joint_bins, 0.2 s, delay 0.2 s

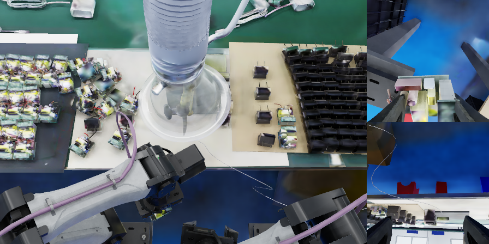R joints 110 97 57 -72 31 -56, 16 -18 81, 59 -13 -79, 16 99 -5, 68. L joints -58 66 42 -70 1 -83, 73 108 85, -6 5 -100, 42 -91 -7, 42. Camera -86 44 909, 41 0 -91, 1 -100 0

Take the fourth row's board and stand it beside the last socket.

128 128 129 128 128 127 193 119 142 135 136 128 141 87
